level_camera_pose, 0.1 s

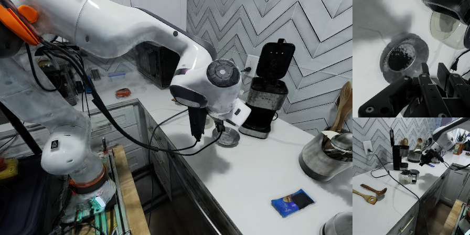R 166 376 502, 20 80 56, -7 -56 83, 20. Camera 515, -1 57 82, 100 2 0
R542594375520580556493444583020

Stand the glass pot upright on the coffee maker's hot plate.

R536593380521583551469456584020
